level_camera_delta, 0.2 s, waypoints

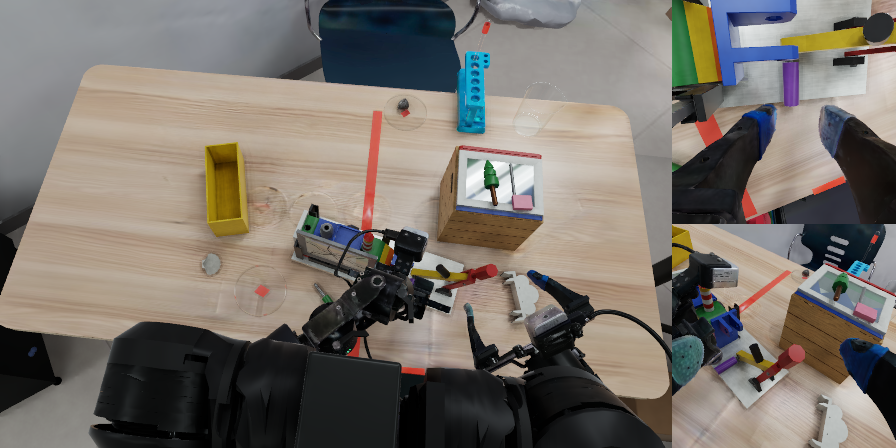R 227 652 170, -38 26 89, 89 -15 43, 93. L 118 794 210, 32 91 27, 89 -19 -41, 30. Camera 863, 0 92 39, 100 0 0

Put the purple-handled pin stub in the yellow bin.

L498501501500500501499
